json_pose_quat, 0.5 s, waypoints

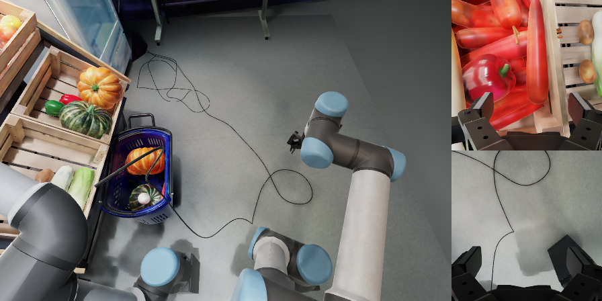R 333 -249 630, 3 -2 -100, -66 -75 -1, 85. L 170 867 910, 30 33 -90, -13 -92 -38, 76. Camera -96 24 1362, 54 1 -84, -1 -100 -2
{"right": {"position": [0.333, -0.249, 0.630], "rotation": [0.002, 0.935, -0.354, 0.019], "gripper": 0.085}, "left": {"position": [0.170, 0.867, 0.910], "rotation": [0.183, -0.969, 0.093, -0.138], "gripper": 0.076}}

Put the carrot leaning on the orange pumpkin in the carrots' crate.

{"right": {"position": [0.333, -0.249, 0.629]}, "left": {"position": [0.170, 0.849, 0.930], "rotation": [0.187, -0.969, 0.095, -0.133], "gripper": 0.085}}
